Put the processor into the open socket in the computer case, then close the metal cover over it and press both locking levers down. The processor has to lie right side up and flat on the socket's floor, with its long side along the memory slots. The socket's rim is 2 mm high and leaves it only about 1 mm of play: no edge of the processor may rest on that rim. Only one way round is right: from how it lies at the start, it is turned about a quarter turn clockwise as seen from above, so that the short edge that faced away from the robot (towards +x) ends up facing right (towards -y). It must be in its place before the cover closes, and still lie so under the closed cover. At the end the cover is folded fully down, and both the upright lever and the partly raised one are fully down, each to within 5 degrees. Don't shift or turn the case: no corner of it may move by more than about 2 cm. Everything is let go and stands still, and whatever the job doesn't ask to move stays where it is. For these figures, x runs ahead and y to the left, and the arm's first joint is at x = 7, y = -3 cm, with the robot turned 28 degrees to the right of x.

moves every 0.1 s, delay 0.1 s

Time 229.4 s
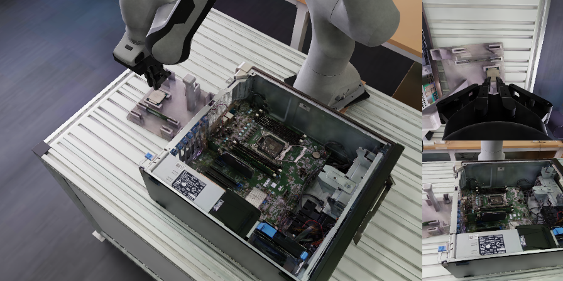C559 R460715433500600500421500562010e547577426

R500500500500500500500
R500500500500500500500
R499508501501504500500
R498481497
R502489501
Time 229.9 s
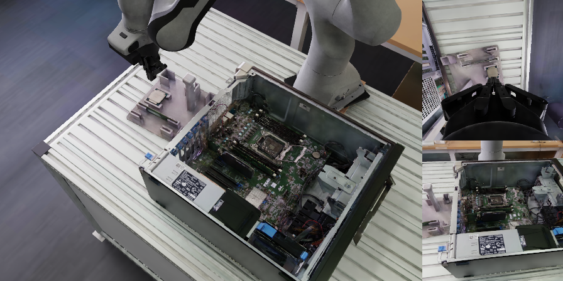C559 R459706432499600499426500568001e553573429

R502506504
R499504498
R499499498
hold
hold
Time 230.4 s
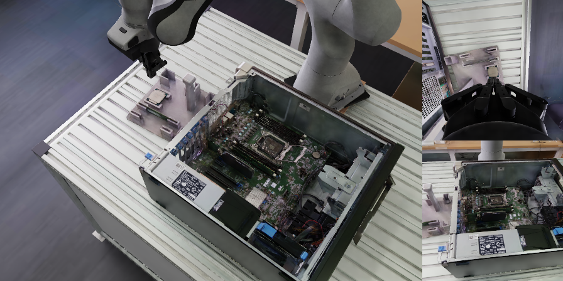C559 R460705433499600499427500568001e555572431

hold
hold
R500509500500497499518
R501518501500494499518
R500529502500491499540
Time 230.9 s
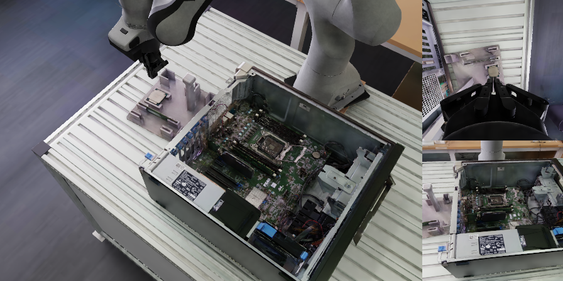C559 R460707433501600499424501565009e554573430

R499532502500488500537
R499526501499491500540
R499517500499494500533
R498506499499497500524
R499501499500500501514
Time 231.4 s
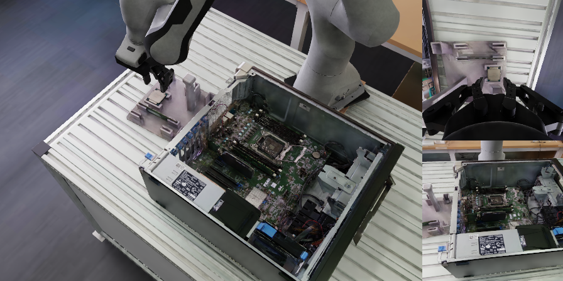C559 R461719434502600499415502553055e545578425

R499500500500500501505
hold
hold
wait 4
R499506500
R498513499
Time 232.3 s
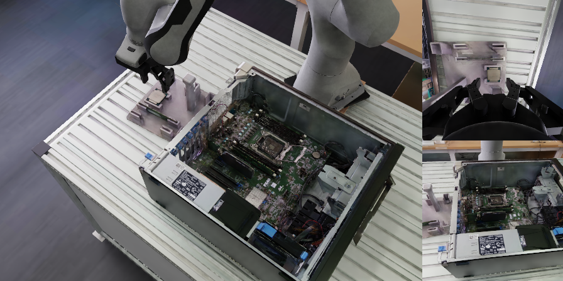C559 R461720434501600499415502553064e544578425

R498518500500500500495
R497516500500499500495
R497509500
R498506500
R499507500
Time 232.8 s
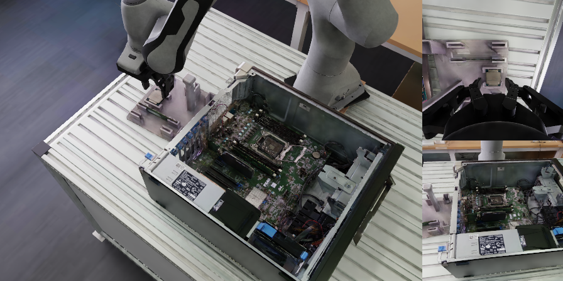C559 R460726434501600498415502552059e540581423

R499508500
R499508500
R499507500
R499506500
R499503500
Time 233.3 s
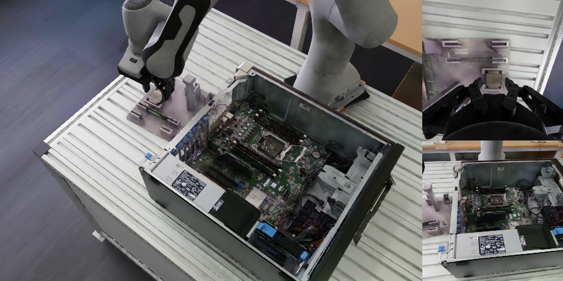C559 R460729433501600498415502552059e538583422

hold
hold
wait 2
R499500500500500500460
R499500500500500500460
R500500500500500500460
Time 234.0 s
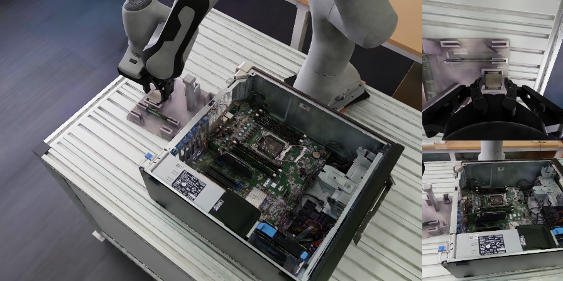C559 R460730433501600498415502552050e537583422

R500501500500500499460
R501501500500500499464
R502502500501500499474
R503503500501500499484
R504503500501500499494
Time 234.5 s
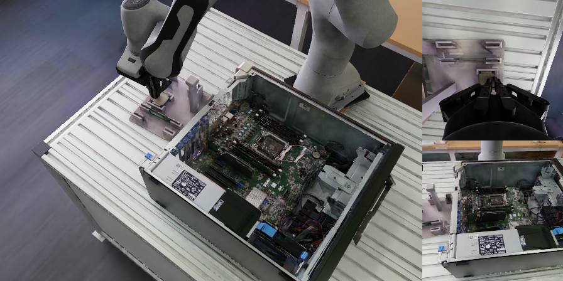C559 R459729433501600498415502552004e537583422

R503503500
R503503500
R503503500
R503503500
R503503500
R503503500
R503503500
R503503500
R503503500
R503503500
R503503500
R503503500
R503503500
R503503500
R503503500
R503503500
R503503500
R503503500
R503503500
R503503500
R503498500
R504493500
R507491498500500500531
R507489496500500501531
